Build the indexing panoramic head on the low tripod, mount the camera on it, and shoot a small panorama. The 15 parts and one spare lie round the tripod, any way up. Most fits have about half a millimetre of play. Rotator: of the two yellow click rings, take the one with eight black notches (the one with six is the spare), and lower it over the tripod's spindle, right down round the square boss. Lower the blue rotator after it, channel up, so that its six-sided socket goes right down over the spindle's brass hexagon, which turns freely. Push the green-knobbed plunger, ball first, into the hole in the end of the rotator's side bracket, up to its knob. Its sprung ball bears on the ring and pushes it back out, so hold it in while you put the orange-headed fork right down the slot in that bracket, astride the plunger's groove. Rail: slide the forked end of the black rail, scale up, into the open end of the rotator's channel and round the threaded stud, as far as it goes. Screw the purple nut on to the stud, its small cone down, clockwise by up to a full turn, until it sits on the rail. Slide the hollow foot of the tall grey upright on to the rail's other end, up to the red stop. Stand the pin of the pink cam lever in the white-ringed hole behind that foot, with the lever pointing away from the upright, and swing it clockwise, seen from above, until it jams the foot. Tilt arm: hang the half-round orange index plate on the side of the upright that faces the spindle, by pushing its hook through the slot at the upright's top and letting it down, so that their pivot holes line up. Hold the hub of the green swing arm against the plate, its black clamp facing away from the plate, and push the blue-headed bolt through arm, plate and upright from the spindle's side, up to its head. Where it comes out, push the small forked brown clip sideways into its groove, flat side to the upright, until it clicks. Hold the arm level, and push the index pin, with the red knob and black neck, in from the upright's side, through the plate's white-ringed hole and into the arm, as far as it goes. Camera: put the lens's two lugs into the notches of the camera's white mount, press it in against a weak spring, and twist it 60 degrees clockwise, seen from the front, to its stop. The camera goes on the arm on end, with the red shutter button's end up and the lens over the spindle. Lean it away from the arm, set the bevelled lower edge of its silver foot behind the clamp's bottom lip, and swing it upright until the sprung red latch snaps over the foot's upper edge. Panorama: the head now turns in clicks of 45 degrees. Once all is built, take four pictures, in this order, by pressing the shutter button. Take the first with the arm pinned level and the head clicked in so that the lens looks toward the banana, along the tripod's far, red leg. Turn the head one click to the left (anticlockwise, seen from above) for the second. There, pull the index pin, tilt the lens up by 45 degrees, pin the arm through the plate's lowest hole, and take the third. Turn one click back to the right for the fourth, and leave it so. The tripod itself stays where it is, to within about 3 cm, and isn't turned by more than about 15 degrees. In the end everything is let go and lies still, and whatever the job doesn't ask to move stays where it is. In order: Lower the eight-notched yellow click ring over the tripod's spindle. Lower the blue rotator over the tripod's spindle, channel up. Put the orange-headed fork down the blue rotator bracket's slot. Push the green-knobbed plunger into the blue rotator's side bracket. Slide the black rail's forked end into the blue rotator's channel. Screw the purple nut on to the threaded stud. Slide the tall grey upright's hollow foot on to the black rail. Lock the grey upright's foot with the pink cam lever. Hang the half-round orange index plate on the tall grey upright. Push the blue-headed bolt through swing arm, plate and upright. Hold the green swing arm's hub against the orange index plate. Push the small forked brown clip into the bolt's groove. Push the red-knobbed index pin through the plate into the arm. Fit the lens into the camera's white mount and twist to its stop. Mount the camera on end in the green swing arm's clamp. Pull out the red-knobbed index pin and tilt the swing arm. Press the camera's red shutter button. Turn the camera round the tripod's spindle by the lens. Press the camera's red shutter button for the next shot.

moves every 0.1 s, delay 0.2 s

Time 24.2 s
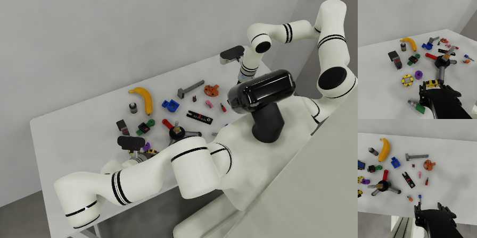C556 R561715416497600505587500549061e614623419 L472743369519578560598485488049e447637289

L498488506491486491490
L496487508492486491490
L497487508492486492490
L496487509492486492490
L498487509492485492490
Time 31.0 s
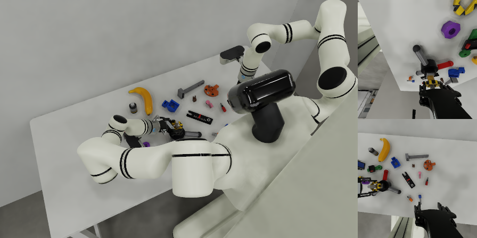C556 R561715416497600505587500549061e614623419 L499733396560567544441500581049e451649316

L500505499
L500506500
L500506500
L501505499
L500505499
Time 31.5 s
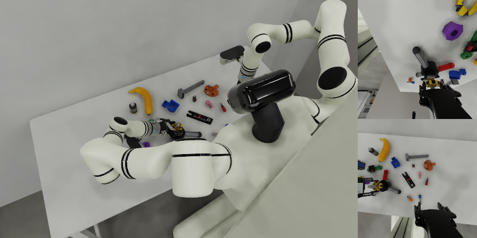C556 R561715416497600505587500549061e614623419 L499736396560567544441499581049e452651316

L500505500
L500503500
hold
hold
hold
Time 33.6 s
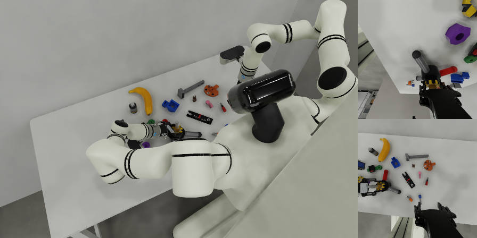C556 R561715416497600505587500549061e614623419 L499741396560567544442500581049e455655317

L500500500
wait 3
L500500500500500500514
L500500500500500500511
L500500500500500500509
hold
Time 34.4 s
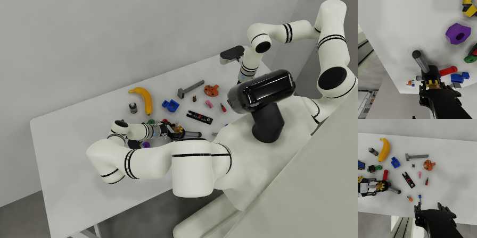C556 R561715416497600505587500549061e614623419 L499741396560567544442500581054e455655317

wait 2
L494493495
L488487491
L482486490504504505500
L481486491507508509500
L484492495508509512500
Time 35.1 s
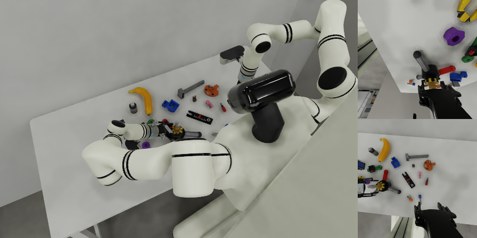C556 R561715416497600505587500549061e614623419 L496737394560567543443498582058e453652315

L488497499509510513500
L492498499509512513500
L492499499509512513500
L492499500509512513500
L493499499508511513500
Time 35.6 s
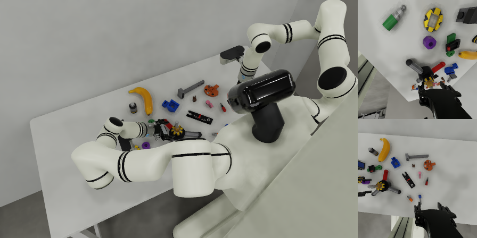C556 R561715416497600505587500549061e614623419 L491734392554572544463474589058e449647311

L493499499508512513500
L492498500508513513500
L492499500507512513500
L492499500507512513500
L492498501507513513500
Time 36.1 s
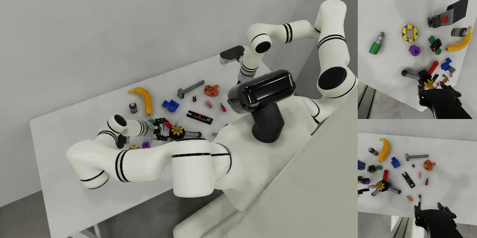C556 R561715416497600505587500549061e614623419 L488733392546577544491455589058e447643310

L492498501507513513500
L493498501507514513500
L493498500506514513500
L493498500506513513500
L493498501506514513500
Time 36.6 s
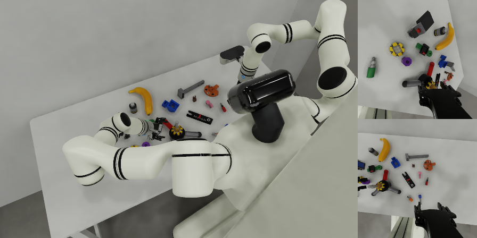C556 R561715416497600505587500549061e614623419 L485733392539581543524446581058e446639311

L492498501506514513500
L492497502506514513500
L493497501505514513500
L493497501505514513500
L493497502505515513500
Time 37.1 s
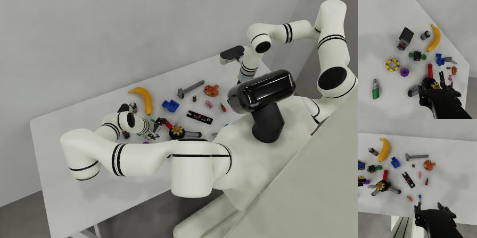C556 R561715416497600505587500549061e614623419 L482732391530585543555448565058e445634313

L493498502504515513500
L495498504504515513500
L496498506504515513500
L498499509504515513500
L500500511503515512500
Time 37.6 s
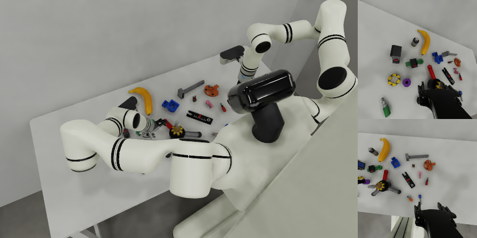C556 R561715416497600505587500549061e614623419 L479732392522588543581459543058e444630317

L504502514503515512500
L505503518503515512500
L507504520502516512500
L509504523503515513500
L511504526503515513500e513513524
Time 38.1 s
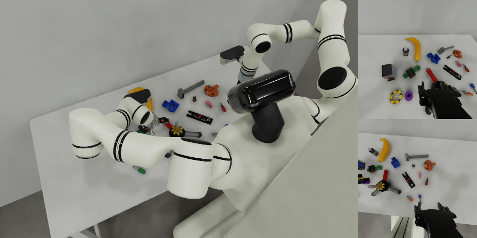C556 R561715416497600505587500549061e614623419 L479732399513589543596478517058e447630325

L513506527502516512500e516513526
L514506529501515511500
L515506529501516512500
L516505530501516512500
L515506529501515512500e525512525
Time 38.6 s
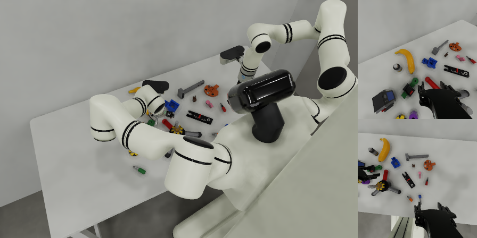C556 R561715416497600505587500549061e614623419 L484735412505590543599500489058e455634338

L515506529501515511500e526513522
L515508526500514511500
L511504516500508507500
L511505513500507505500
L505508514500508507500
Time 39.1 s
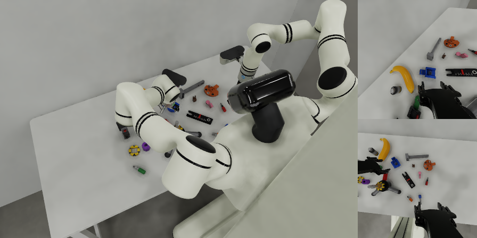C556 R561715416497600505587500549061e614623419 L490738426497589545591521464058e467638351

L509507515500507505500e518513508
L508505510500505503500e513512504
L503508504
L500509502499501501500
L501508502
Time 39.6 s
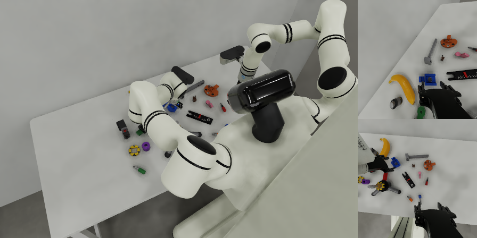C556 R561715416497600505587500549061e614623419 L493741432495589545584528454058e475641355

L502507503
L502507503500501501500
L502507502
L502506502
L500503501
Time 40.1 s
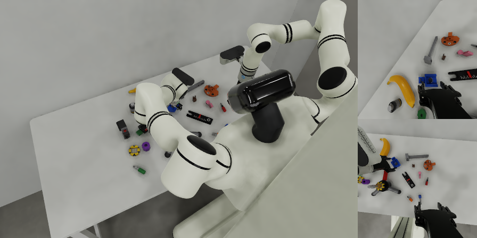C556 R561715416497600505587500549061e614623419 L493745433494589545583529453058e478644355

hold
hold
hold
L500503501
L500506503
L501506502
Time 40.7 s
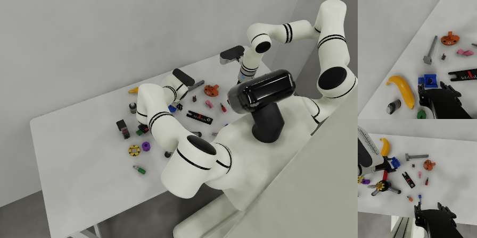C556 R561715416497600505587500549061e614623419 L493746433494589545583529453058e479645356

L502506503
L501506504
L502506503
L502506502
L501506503
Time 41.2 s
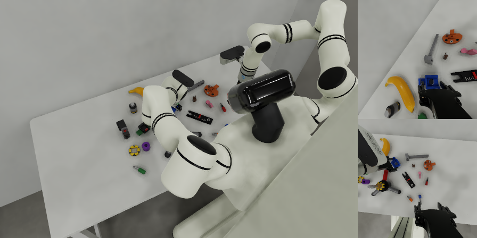C556 R561715416497600505587500549061e614623419 L492749435494589545583530453058e483648356

L501505503
L502504502
L502503501
L501503501
L501502502
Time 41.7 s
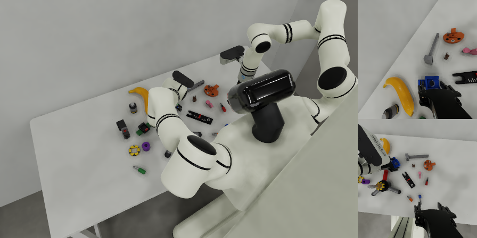C556 R561715416497600505587500549061e614623419 L492752436494589545583529453058e486650356

L501502502
L501503501
L501502500
hold
hold
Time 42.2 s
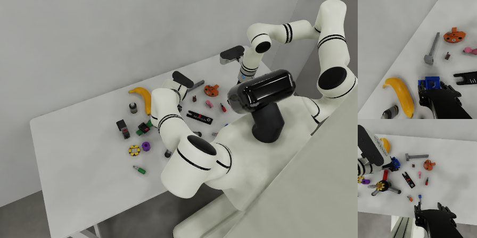C556 R561715416497600505587500549061e614623419 L492753437494589545583530453058e488651356

hold
L501500500501500500460
L501500500501500500460
L499500500500501500460
L499500500499500500460
L499500500500499500460
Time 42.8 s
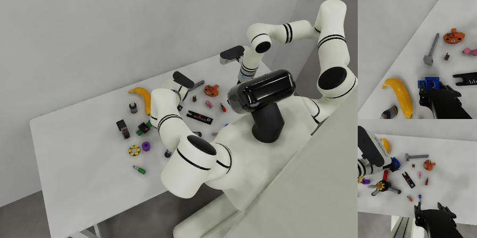C556 R561715416497600505587500549061e614623419 L493753437494589545583530453048e488651356

hold
hold
hold
hold
R498501504500497501500 L500491499
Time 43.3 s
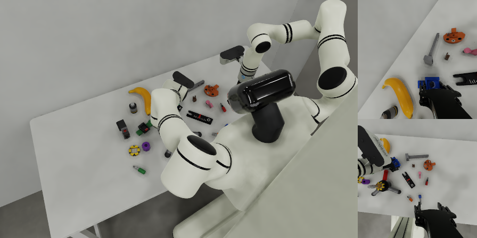C556 R561715416497600505587500549061e614623419 L493753437494589545583530453048e488650356

R495503507500493502500 L500481499
R492505512501490505500 L496472497499493498490
R489506516502486507500 L495468493498486497490
R489507518502485507500 L497469492498484497490
R489507519503485507500 L498472492499484496490
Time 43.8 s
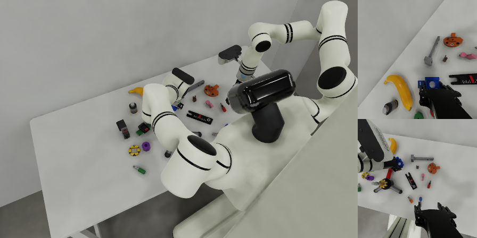C556 R558716419492600505579504561061e616624419 L494746434494590542588525460048e482645357

R489508519503485507500 L498474491499484496490
R489508519504485507500 L498474491498483497490
R488508518504485507500 L499473491498483497490
R488508517504485507500 L501474490499483497490
R488508518505485507500 L500474490499483497490
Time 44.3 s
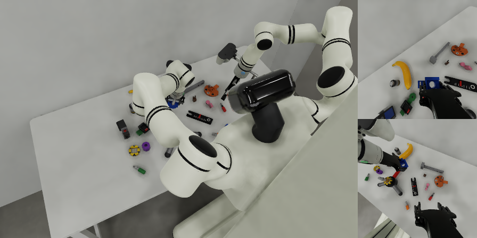C556 R552719429477597507555507583061e621628417 L494733428488593536598516490048e477636358

R488508517505485507500 L501474490499483497490
R488507516505486507500 L500474490500482498490
R489507515505488507500 L501475490500483498490
R492506511504491505500 L501477490499483498490
R494505508502494503500 L500479490499482498490
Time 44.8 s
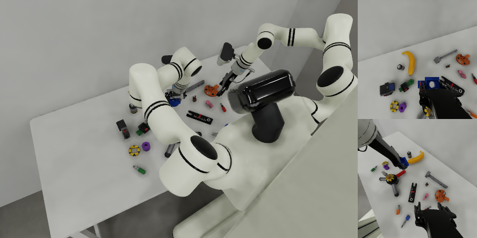C556 R545723439463593508526502596061e624633416 L495720422483594528597510524048e476629359

R496503504501497502500 L501483489500482499490
R499501501 L502485489500483499490
L503489489500483499490
L501491490501482499490
L502495488501483499490
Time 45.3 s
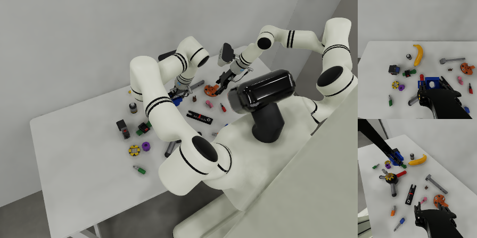C556 R543724442459591508518500598061e624636415 L495712415478595520583507555048e478624361

L503498488500483500490
L503501488500483500490
L504502489501482500490
L502503488501482501490
L503503488501483501490
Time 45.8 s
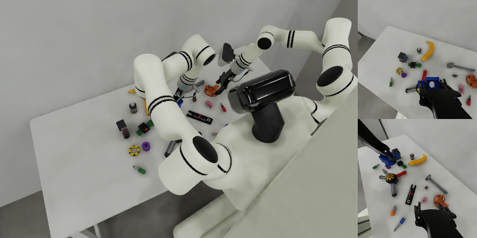C556 R543724442459591508518500598061e624636415 L496711409474596513559505580048e480624362

L503503488501483501490
L503503489502482501490
L503504488502482502490
L502504488502483502490
L502503489502483502490
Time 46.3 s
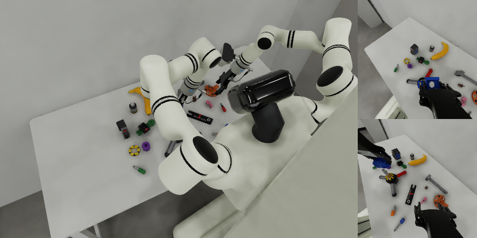C556 R543724442459591508518500598061e624636415 L497712402469595506528503596048e484626363

L501503489502483503490
L502502494501491502490
L502503496501494501490
L500503495501491502490
L500503495501493502490
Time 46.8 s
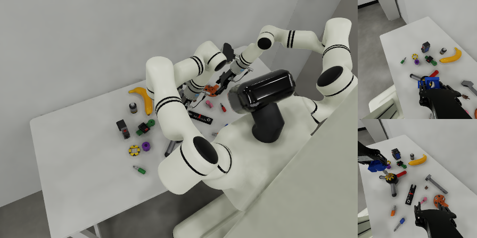C556 R543724442459591508518500598061e624636415 L498714397465594500502501600048e487628364

L500504498
L499506500
L499507500500499500490
L499507500
L499504500
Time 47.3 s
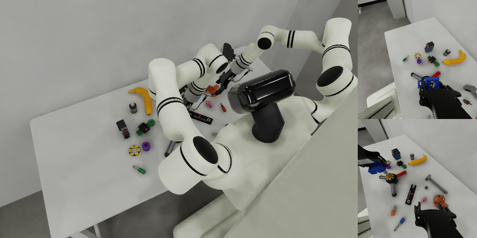C556 R543724442459591508518500598061e624636415 L498717395464593498494500600048e488630364

hold
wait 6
L499502500
L498505500500502501490
L498506499
L500507499
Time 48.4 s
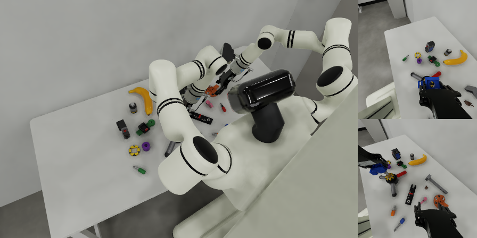C556 R543724442459591508518500598061e624636415 L498719395464593498493500600048e488631364

L501507500
L501506500
L500506500
L500507500
L500506500
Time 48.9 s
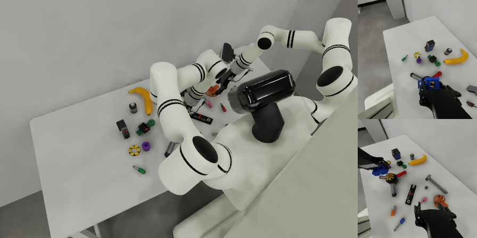C556 R543724442459591508518500598061e624636415 L498722395463593498495500600048e489633364

L500506500
L500507500
L500506499
L500506499
L500507500
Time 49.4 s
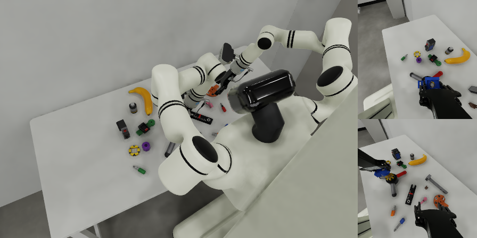C556 R543724442459591508518500598061e624636415 L498725395463593498495500600048e490635364

L500506500
L500503500
hold
hold
hold
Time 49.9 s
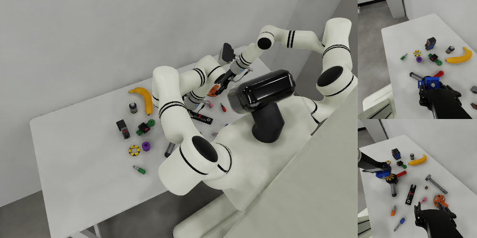C556 R543724442459591508518500598061e624636415 L498727395463593498494500600048e490636363

L500501500
hold
L500502500
L500502500
L500503500e500496501
L500503500e500495501
L500500500
hold
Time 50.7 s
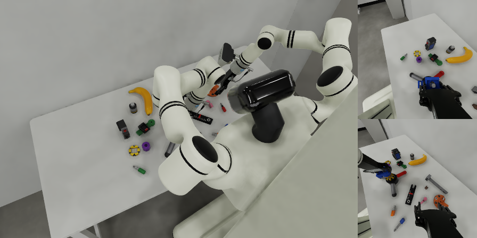C556 R543724442459591508518500598061e624636415 L497728395463593498495500600048e490636363

hold
hold
hold
L501500500500503500490
L501499500500505501490
L502499501500506500490
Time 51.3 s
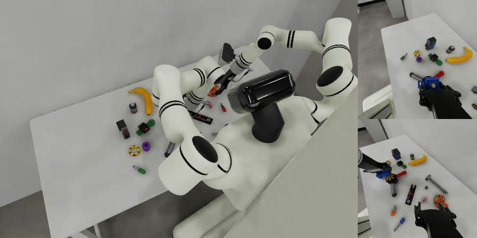C556 R543724442459591508518500598061e624636415 L497728395463593499496500600048e490635364

L502498501500506500490
L500498501500504500490
hold
hold
hold
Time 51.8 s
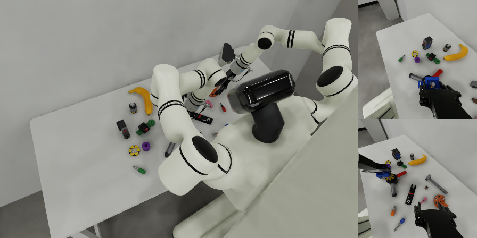C556 R543724442459591508518500598061e624636415 L498728395463593501504500600048e489634363

L500501500
hold
L500502500
L501503500
L500503500
L500502500
L500503500
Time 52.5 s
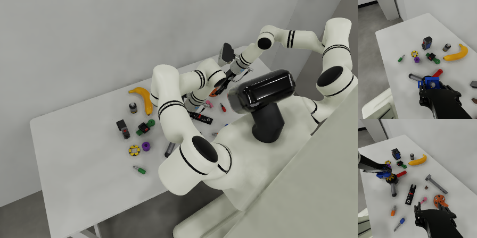C556 R543724442459591508518500598061e624636415 L498729395463593502504500600048e489635363

L500504500
L500505499
L500505499
L501505500e505498502
L501505500e505498502
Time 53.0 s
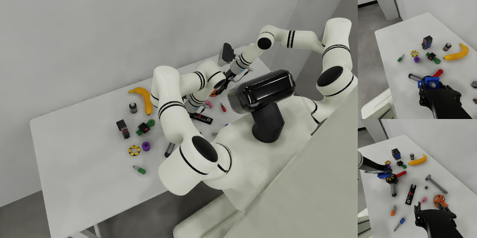C556 R543724442459591508518500598061e624636415 L498730395463593502504500600048e490636363

L501504500
L501505500
L500505500
L500506500
L500505500
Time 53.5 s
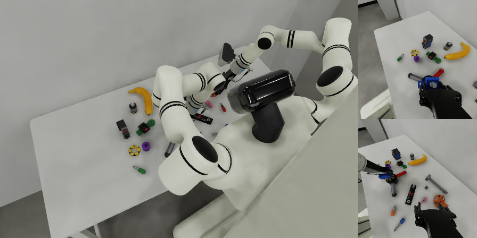C556 R543724442459591508518500598061e624636415 L498733395463593502504500600048e491636363

L501503500
L500503500
L500503500
L500503500
L500503500
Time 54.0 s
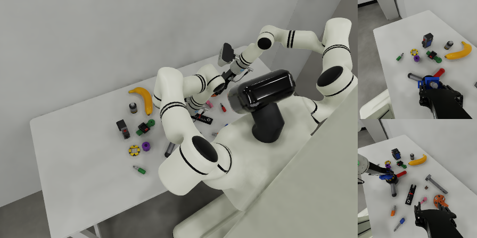C556 R543724442459591508518500598061e624636415 L498735395463593502504500600048e491637363

L500503500
L500500500
hold
L500499500
hold
L500500500500502500490
